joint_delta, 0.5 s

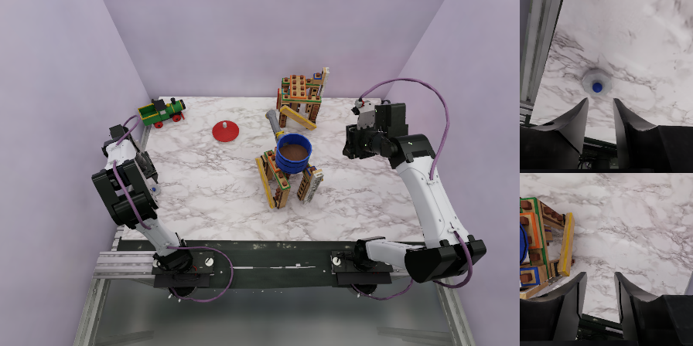R joints 9 69 77 -55 -5 -4, 300 -243 265, 66 19 -73, 27 -96 0, 39. L joints 28 101 70 -48 1 -1, 287 457 62, 17 8 -98, 49 -87 1, 33. Camera -161 69 939, 48 -3 -87, -1 -100 2

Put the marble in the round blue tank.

R500500500500500500499 L504503504490496501499
